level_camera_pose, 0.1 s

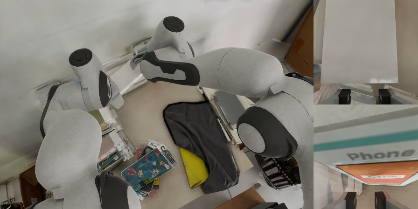R -26 861 543, -28 96 8, 85 21 49, 21. L -200 861 407, 6 100 6, 72 -1 -69, 33. Camera 962, 0 92 39, 100 0 0
R493715386472596508585521549021 L450715352506600506572499431033

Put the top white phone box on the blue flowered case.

R492716388470595508585522548021 L450716353506600506572500431033
